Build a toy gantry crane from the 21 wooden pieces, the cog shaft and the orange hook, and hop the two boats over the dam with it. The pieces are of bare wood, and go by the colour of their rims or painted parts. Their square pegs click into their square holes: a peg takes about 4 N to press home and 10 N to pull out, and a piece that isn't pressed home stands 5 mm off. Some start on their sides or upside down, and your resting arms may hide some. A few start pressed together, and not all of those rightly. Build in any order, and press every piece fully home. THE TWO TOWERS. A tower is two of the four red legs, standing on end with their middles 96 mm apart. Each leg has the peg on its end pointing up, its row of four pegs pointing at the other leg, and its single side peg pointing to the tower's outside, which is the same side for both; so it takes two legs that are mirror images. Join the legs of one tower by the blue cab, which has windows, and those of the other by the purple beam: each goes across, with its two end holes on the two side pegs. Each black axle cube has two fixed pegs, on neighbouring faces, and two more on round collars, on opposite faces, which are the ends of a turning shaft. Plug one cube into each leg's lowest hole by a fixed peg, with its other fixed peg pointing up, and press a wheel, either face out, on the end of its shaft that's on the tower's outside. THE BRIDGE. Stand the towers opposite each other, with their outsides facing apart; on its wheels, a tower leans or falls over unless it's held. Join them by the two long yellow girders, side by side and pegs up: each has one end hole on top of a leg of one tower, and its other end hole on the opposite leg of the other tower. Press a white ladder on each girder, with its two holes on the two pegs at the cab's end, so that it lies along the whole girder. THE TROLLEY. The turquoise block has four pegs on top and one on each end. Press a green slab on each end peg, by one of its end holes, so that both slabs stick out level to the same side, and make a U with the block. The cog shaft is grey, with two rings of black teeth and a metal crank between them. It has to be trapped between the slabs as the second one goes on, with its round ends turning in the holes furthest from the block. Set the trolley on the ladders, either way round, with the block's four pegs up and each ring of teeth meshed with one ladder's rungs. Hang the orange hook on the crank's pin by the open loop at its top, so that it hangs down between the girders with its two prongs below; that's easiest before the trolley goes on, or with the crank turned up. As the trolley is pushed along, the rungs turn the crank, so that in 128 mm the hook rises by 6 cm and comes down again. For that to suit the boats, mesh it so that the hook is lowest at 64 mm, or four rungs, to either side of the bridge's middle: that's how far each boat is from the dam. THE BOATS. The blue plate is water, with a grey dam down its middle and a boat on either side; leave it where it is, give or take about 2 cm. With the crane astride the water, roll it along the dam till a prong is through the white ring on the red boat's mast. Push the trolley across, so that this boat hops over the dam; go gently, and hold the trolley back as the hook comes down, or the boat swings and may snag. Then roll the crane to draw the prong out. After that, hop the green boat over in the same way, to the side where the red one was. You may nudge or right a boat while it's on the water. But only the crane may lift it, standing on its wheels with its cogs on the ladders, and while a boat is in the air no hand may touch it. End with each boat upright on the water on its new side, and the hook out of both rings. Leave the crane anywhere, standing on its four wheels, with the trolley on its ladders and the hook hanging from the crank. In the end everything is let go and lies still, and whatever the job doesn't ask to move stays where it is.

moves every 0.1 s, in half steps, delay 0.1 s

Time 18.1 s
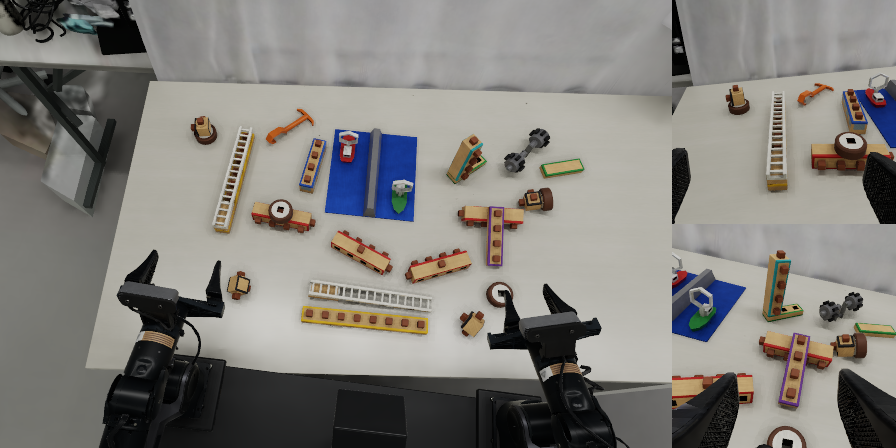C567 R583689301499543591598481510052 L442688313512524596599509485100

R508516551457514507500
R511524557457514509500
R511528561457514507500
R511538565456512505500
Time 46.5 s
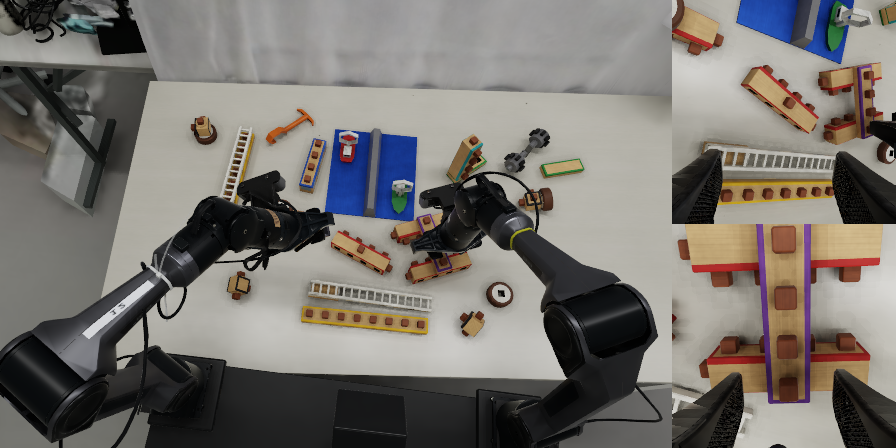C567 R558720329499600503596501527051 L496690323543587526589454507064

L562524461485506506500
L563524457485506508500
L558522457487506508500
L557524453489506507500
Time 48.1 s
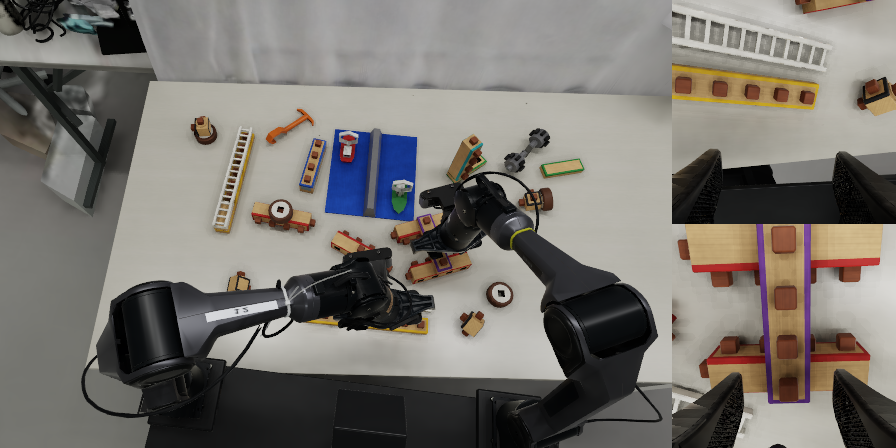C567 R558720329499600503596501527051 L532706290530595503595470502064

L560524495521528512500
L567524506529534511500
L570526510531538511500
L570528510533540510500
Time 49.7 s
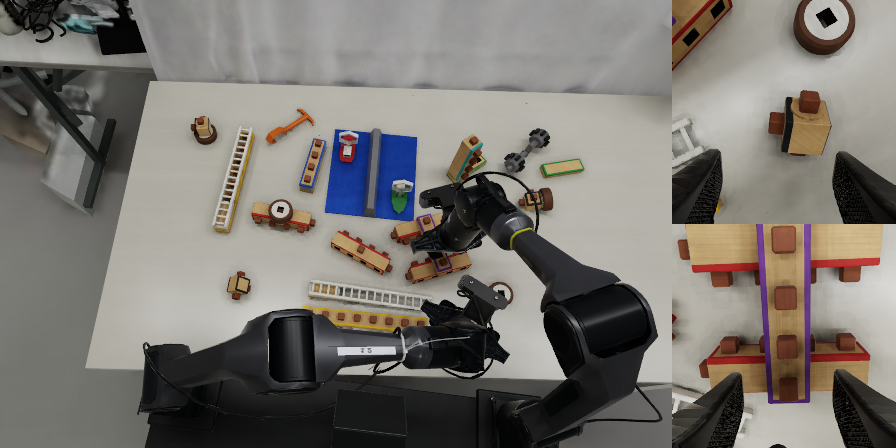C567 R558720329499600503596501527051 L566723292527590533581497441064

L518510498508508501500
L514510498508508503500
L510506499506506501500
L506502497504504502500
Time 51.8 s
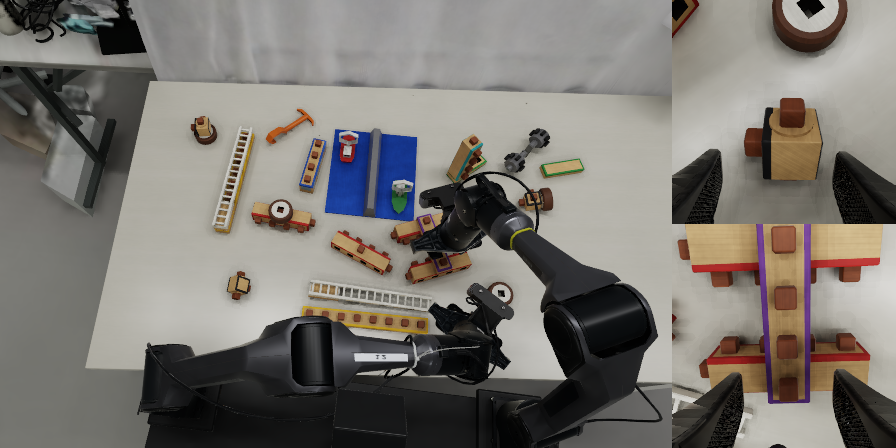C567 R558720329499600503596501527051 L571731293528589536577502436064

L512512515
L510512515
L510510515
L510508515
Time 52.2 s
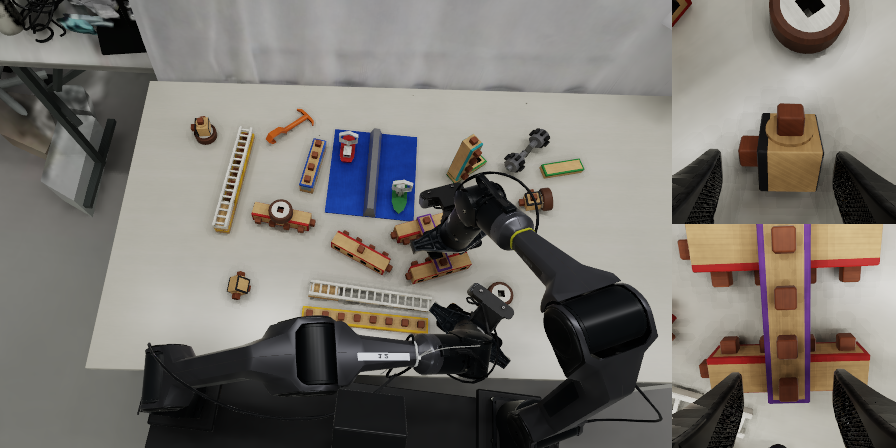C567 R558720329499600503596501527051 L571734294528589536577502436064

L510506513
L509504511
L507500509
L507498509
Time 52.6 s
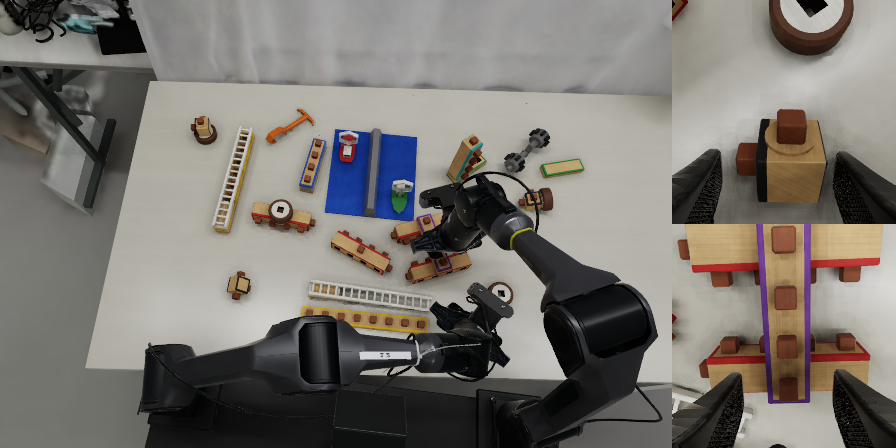C567 R558720329499600503596501527051 L572735294528589536577502436064

L507496509500500496460
L505496509500500496460
L503498508500500496460
L502500504500500498460
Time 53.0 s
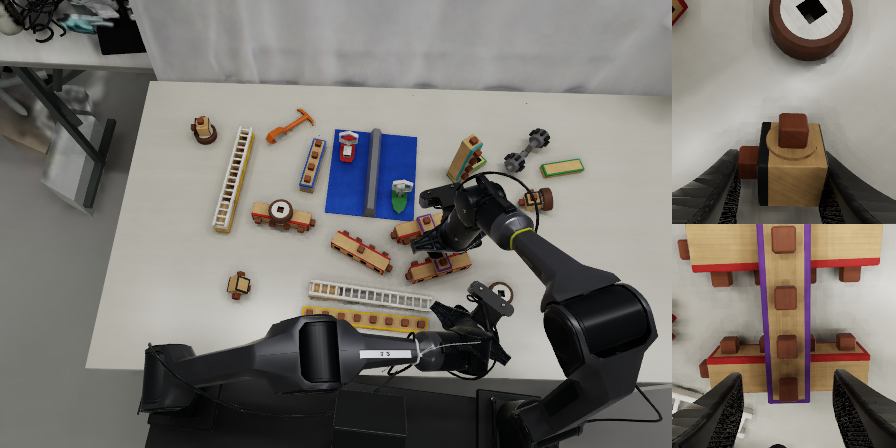C567 R558720329499600503596501527051 L573735295529589536577501436043

L500500502500500500460
L498500500500500500460
hold
hold
hold
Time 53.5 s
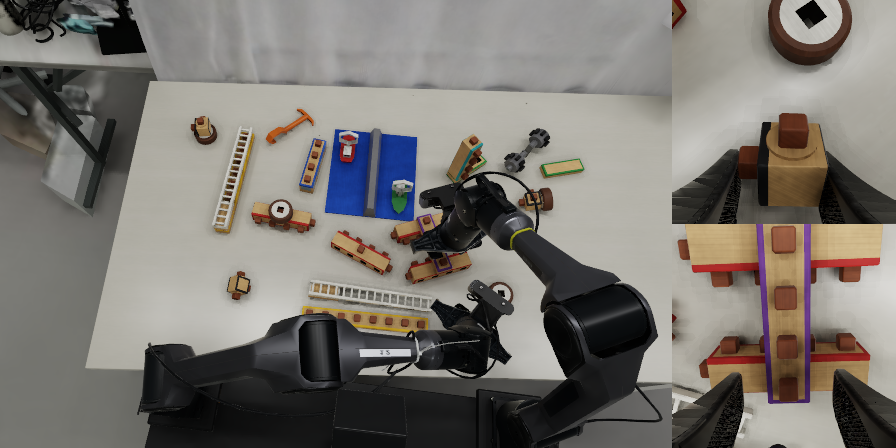C567 R558720329499600503596501527051 L573735295530589536577500436043

hold
R530496501496506498520 L498490500
R561490501492514497520 L498480500
R570488500492518497510 L498474500
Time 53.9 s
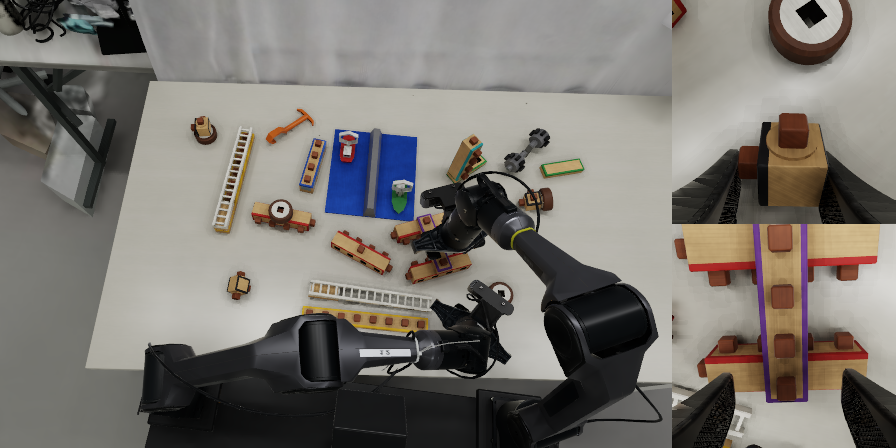C567 R560720328499600502597501525065 L573735295530589536577500436043

R578486497490518497500 L498466500
R582484495490518497500 L498462498
R576484493490518497500 L498464498
R577484485490518499500 L487450495
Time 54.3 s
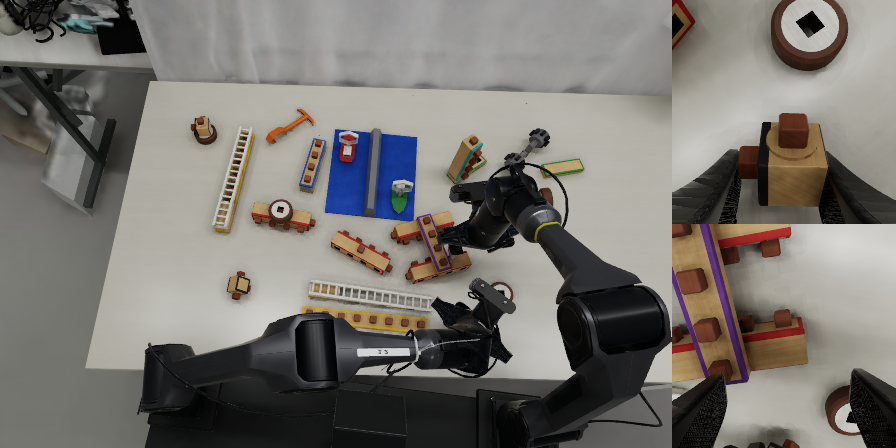C567 R574718328501600495599500512070 L573731296529588537576501435043

R580486479488520499500 L475438491
R574486477488518499500 L469438489
R558508461484514500500 L460440488
R544528449480510500500 L454440485
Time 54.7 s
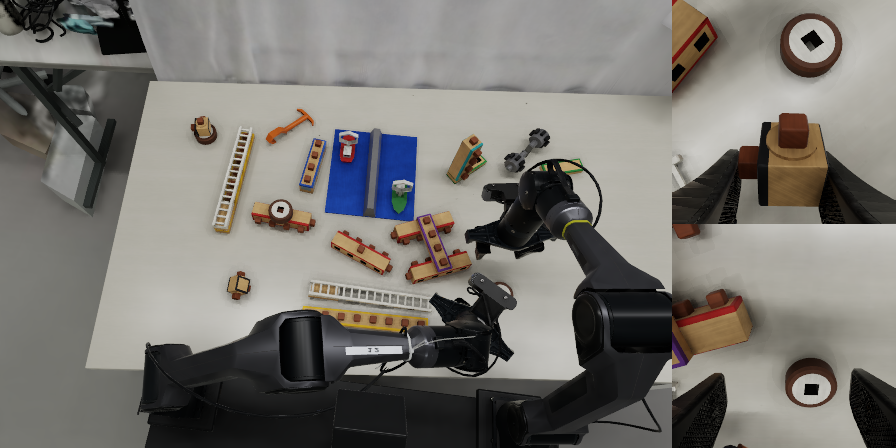C567 R586716324500599488600500500070 L569721295531588537577500436043

R532534448480508500500 L460450484
R518542450480504502500 L458450483
R509548455484500502500 L456454483
R503550459486500502500 L454458481
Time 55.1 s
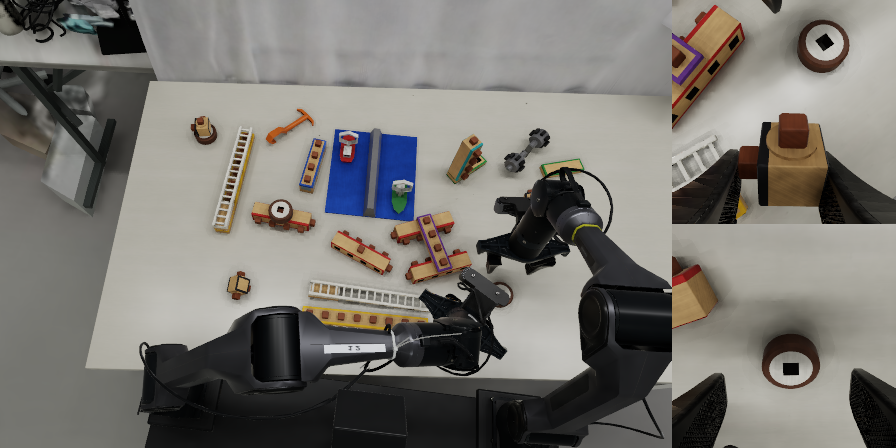C567 R589721318499598480600500497070 L563714295530588537577500436043

R501536474492500501500 L470470483
R502522486 L474478481
R503512494 L473482477
R504510496 L473484477
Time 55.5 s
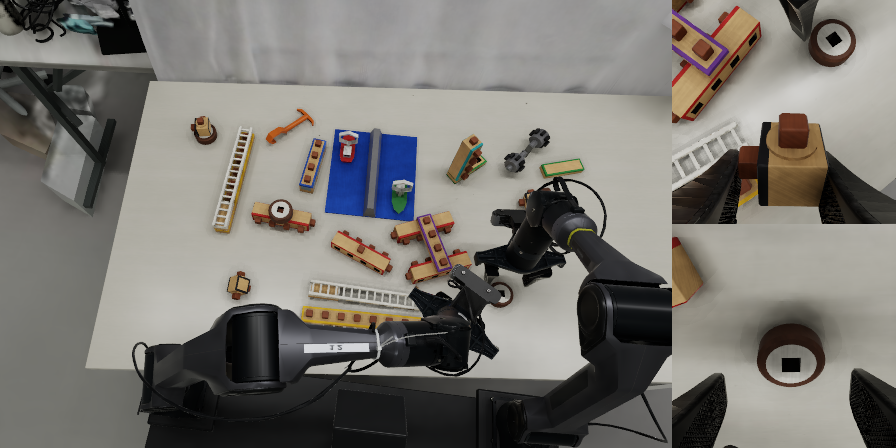C567 R589725314499597477600500497070 L557709294530588537577501436043

R503510494 L477484478
R503508494 L480486482
R504506496 L480488482
R502504498 L482488482
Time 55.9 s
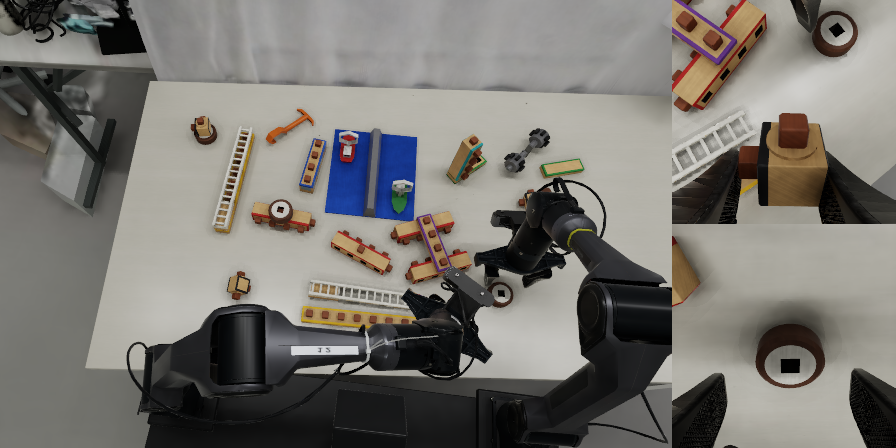C567 R589726314499597476600500497070 L555707293530588537577501436043

L482486482
L486488483
L488492487
L493494489
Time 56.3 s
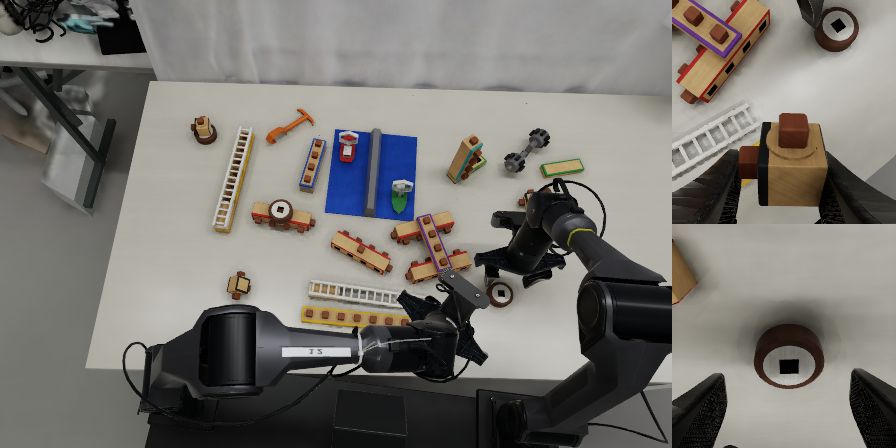C567 R590726313499597476600500497070 L553706292530588537577500436043

L495496491
L495496491
L497496490
L497496490
L497498494
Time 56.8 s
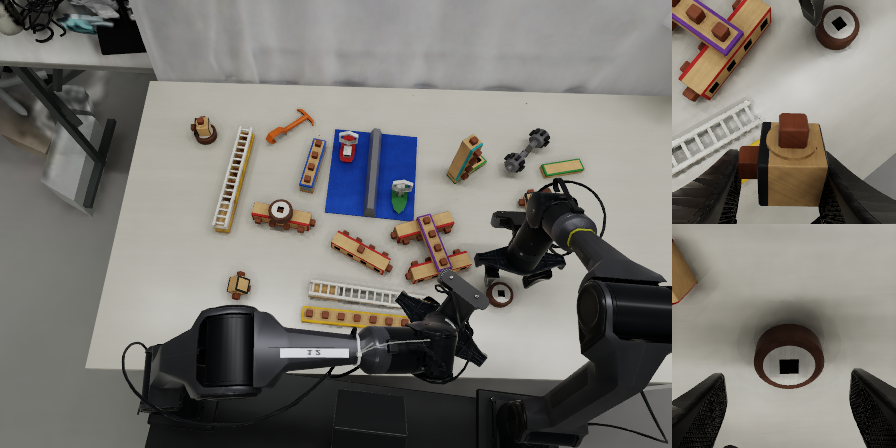C567 R590726313499597476600500497070 L552705291530588537577501436043

L500498496
hold
hold
hold
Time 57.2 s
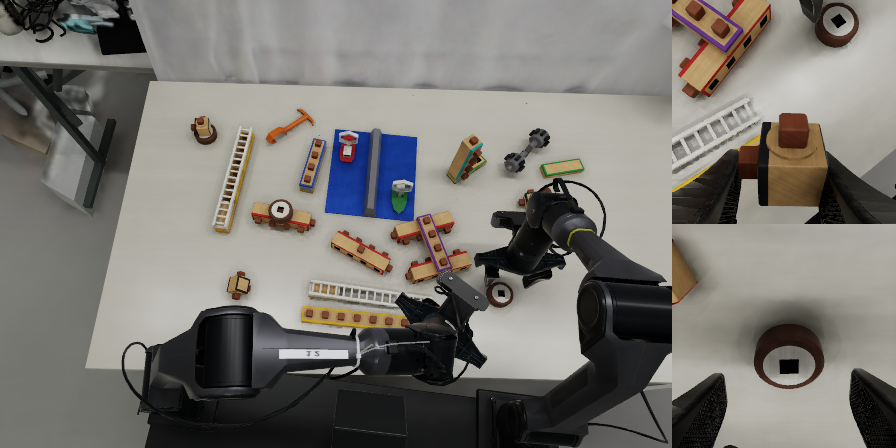C567 R590726313499597476600500497070 L552705290530588536577500436043

R499520494
R501534490
R501540488
R499528494
R500522496
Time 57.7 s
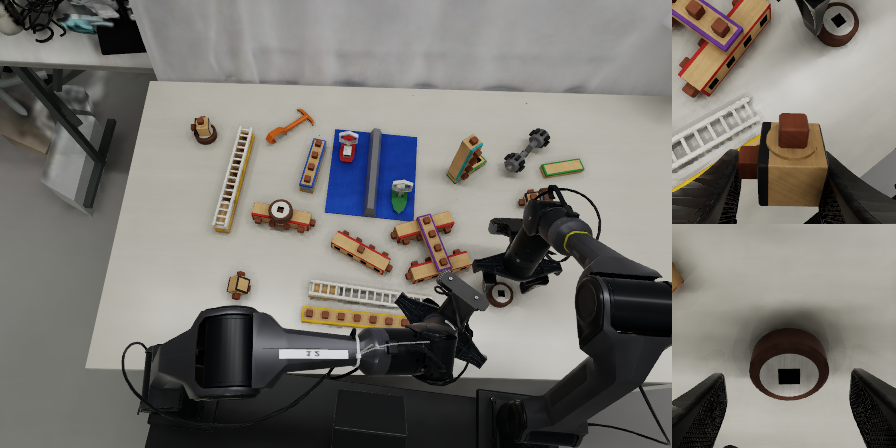C567 R590731311499597475600501497070 L552705290530588536577500436043

R500520496
R500520496
R500520496
R500514498
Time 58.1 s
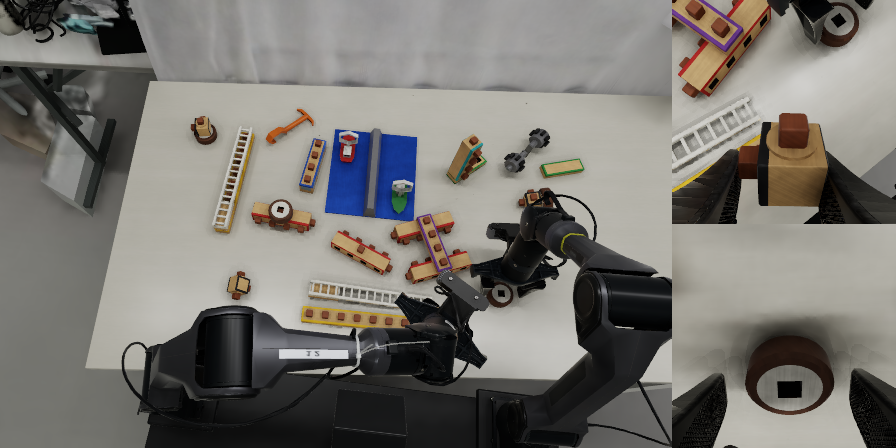C567 R590735310499597475600501497070 L552705290530588536577500436043

R500512498
R500514498
R500512498
R500510498
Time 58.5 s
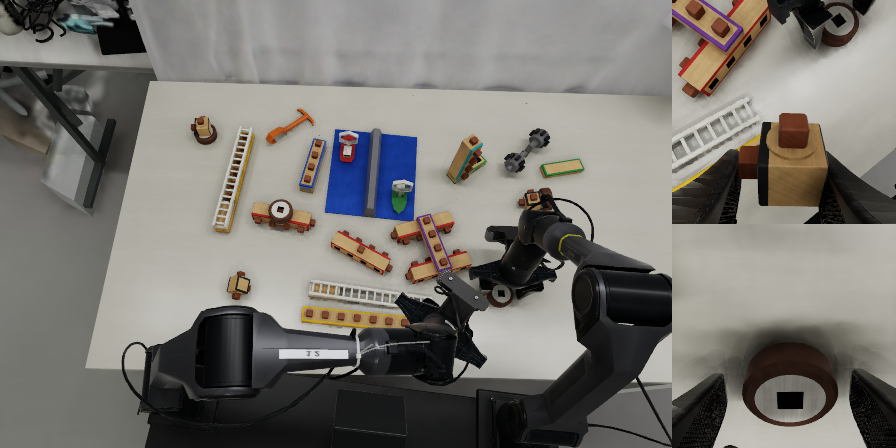C567 R589737310499597476600501497070 L552705290530588536577500436043

R500506498498500500500
hold
hold
R500500500500500500460
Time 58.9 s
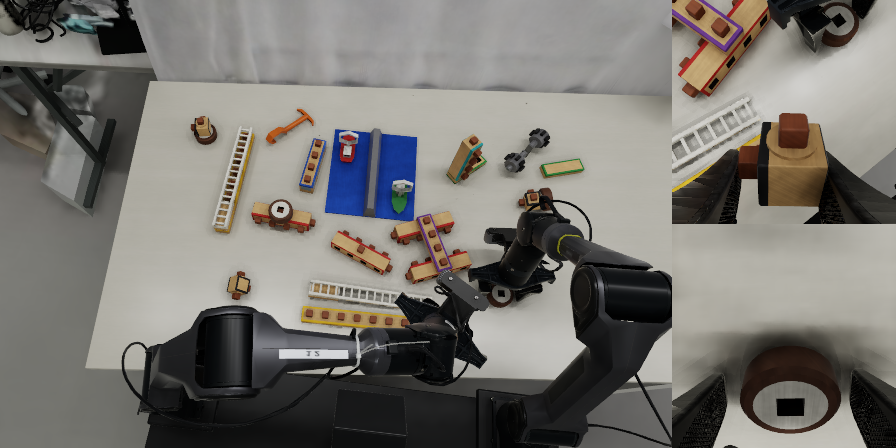C567 R589738310499597475600501497070 L552705290530588536577500436043

R500500502500500500460
R500500502500500500460
R500500500500500500460
R500498502500500500460
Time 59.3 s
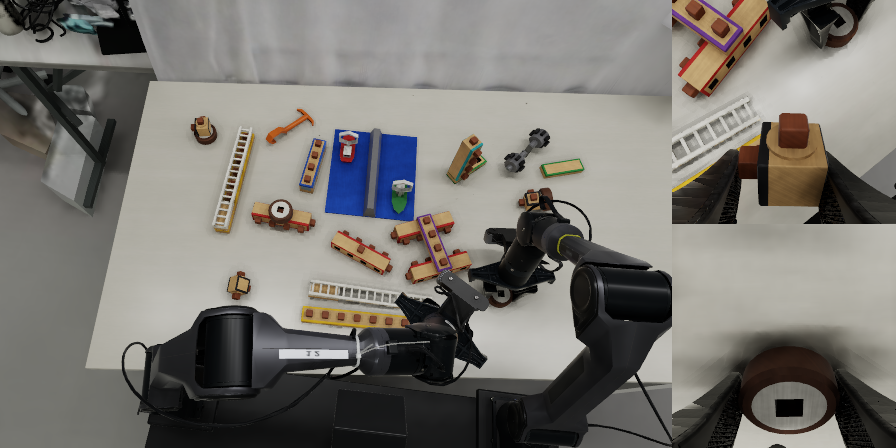C567 R589738310499597475600501497051 L552705290530588536577500436043

R500498502500500500460
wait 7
L491492511490490497490
L482482522481478490490
L475474531474470487490
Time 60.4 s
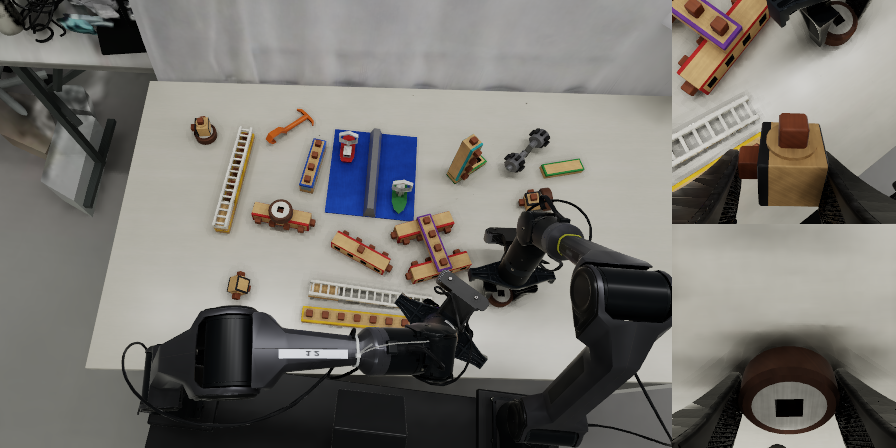C567 R589738310499597475600501497051 L551704290530589533579496439043

L470472540472464483490
L468474538472464483490
L470476536472464483490
R496476498502500502490 L473474531472466481490
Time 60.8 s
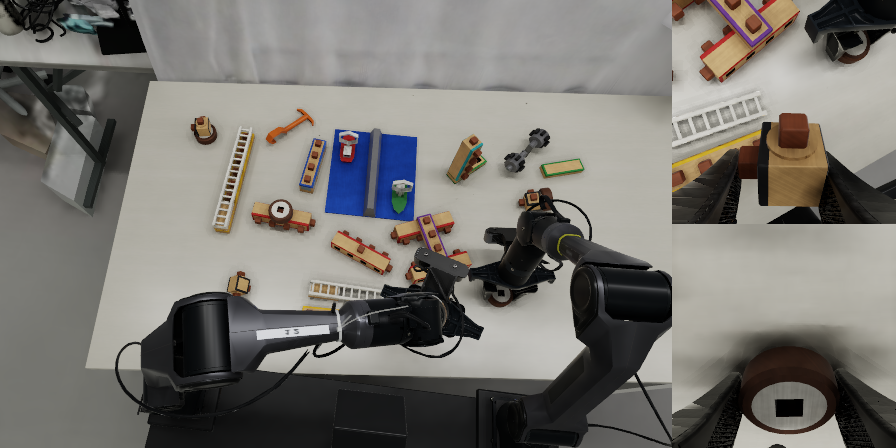C567 R589738310499597475600501497051 L547699296532591526589481458043

R492450499504500504490 L475472531471466479490
R476430501512500513490 L477472529473468479490
R460422501518500520490 L481472528476470481490
R458434501519502522490 L485478524482476484490
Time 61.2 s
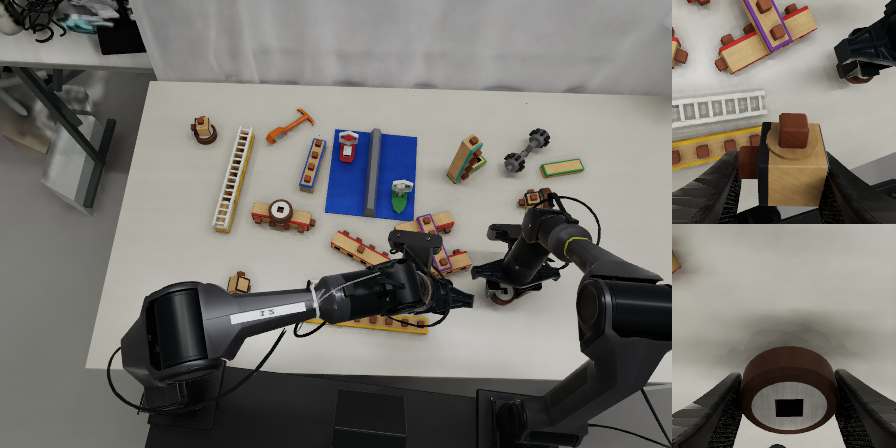C567 R587729310495598480600505498051 L543693300538591519592466479043

R451438496521502526490 L485478524482476484490
R447438492523502528490 L483476524482474482490
R453448491521500524490 L486478522484478484490
R449444494521500526490 L486476522484476484490
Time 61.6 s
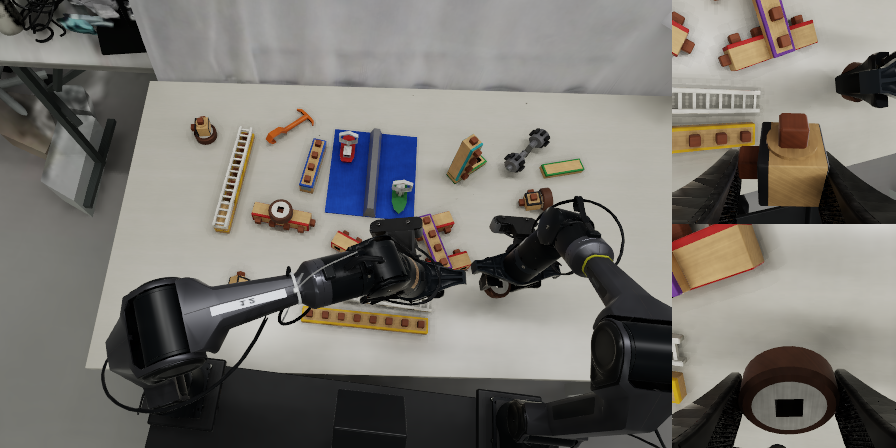C567 R580718310482598492598518500051 L540689303543589516590457495043

R445440494524502530490 L485472524482474482490
R451446496521502526490 L484476522484478484490
R449442496523502526490 L485474524484476482490
R447438496523500528490 L483472524482476480490
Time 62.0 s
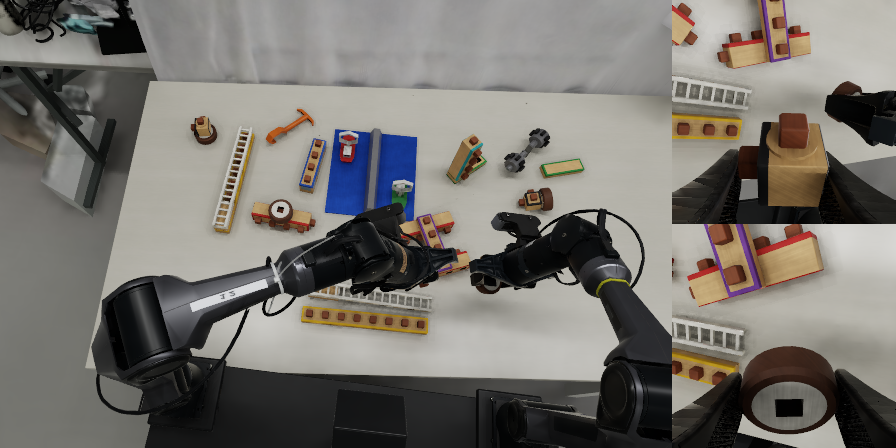C567 R573709310469595504595531502051 L538684306548587513586450511043

R453446495521500526490 L486476522484478484490
R449442496523500528490 L485472524484476482490
R445438496525502529490 L483468526484474480490
R451444498521502526490 L485472524486478481490
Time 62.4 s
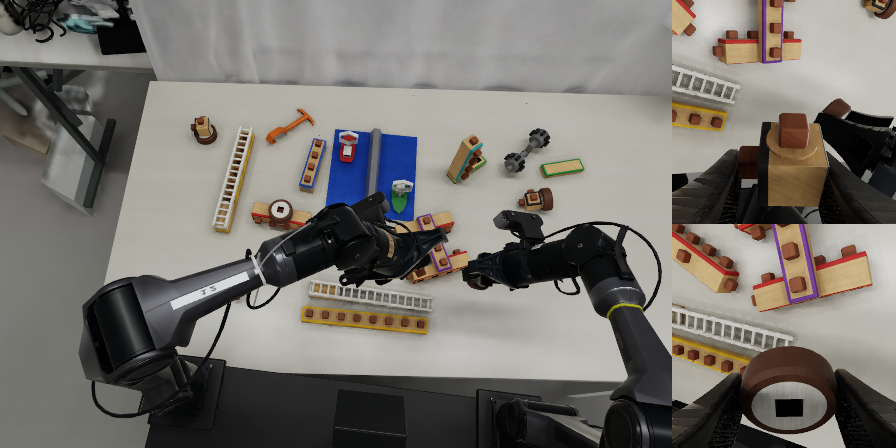C567 R565699310456588516590544508051 L535679309555583512579444527043

R449440498523500526490 L485470524486478481490
R447436496525500527490 L483468526486476480490
R453444497523500526490 L483472524486478481490
R449440498523500528490 L483468526486476480490
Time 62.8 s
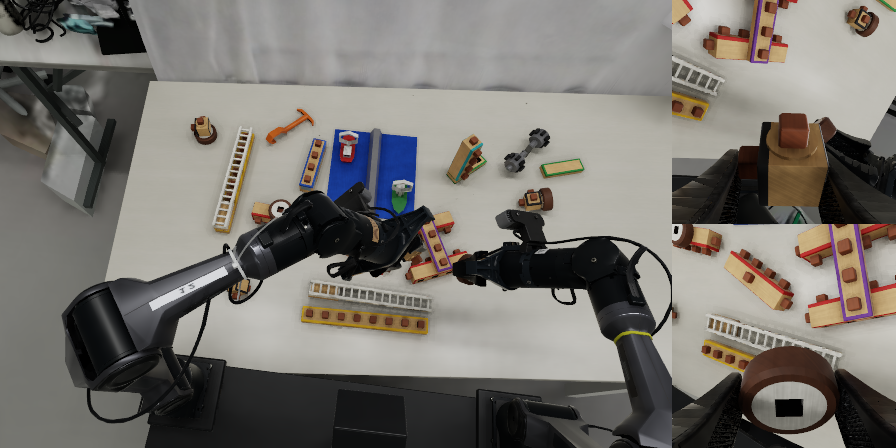C567 R558690310445579527583554514051 L533674312561578512569440541043

R445434496524500530490 L481466526483474478490
R451440498521500526490 L483470524488478481490
R449438496523500528490 L481468526488476479490
R445434494525500529490 L477464527485474478490
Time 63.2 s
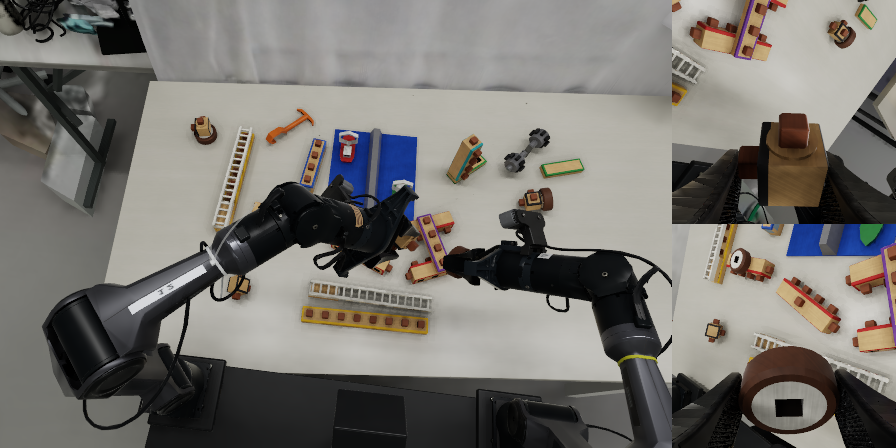C567 R551680310435567536575562521051 L530668314568572514557437553043

R451440496523500526490 L479468527488478479490
R454438499523502526490 L488480519492486487490
R456440503523502526490 L495494513497492494490
R460444503523502524490 L497502508
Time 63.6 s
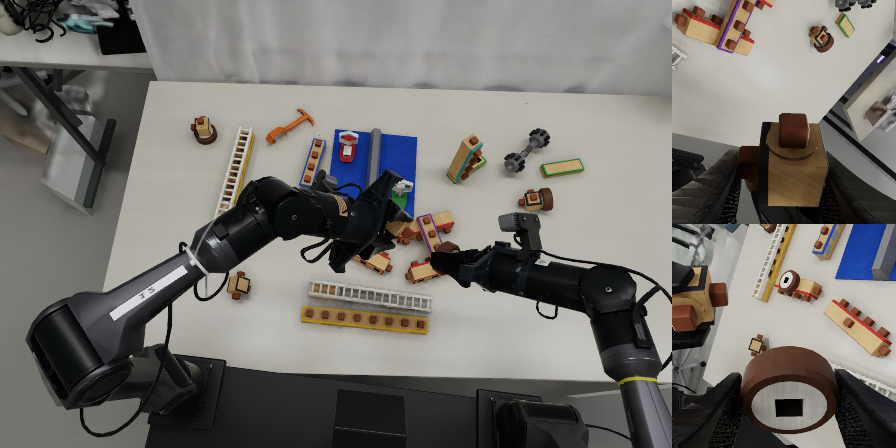C567 R543671309426552542566569530051 L528664316572568515547436561043

R470458501518502518490 L497502508
R472468505514504515490 L497502508
R475474509510504513490 L497502508
R475478509509504511490 L499502508
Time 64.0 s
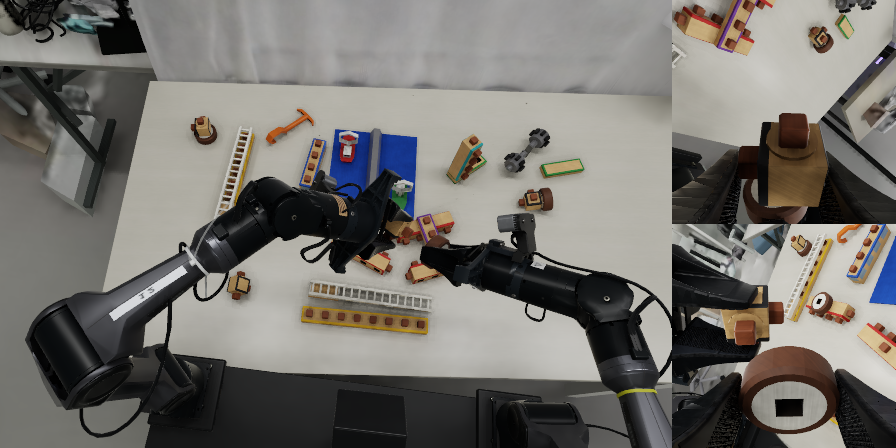C567 R539666309422543546561572535051 L528664316572568516546436562043

R479482508507502509490 L499502506
R483484508507502507490 L498500504
R485486508505502507490
R485488510505504507490
